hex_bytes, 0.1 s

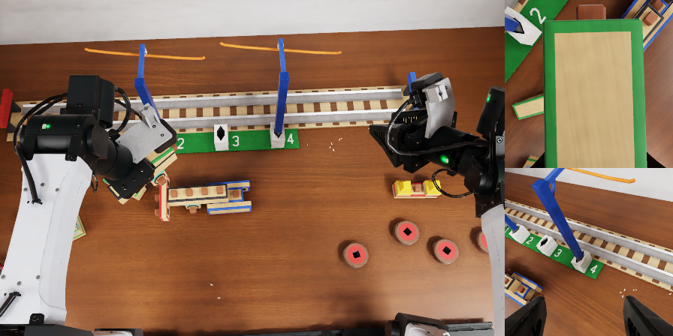R 219 611 323, -56 54 63, 81 22 54, 51. L -198 691 270, 17 97 19, 70 2 -71, 31. Camera 899, 0 93 37, 100 0 0

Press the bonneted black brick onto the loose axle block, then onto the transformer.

82081E7E47BF80186D74D7AB7B4820823804783FFF
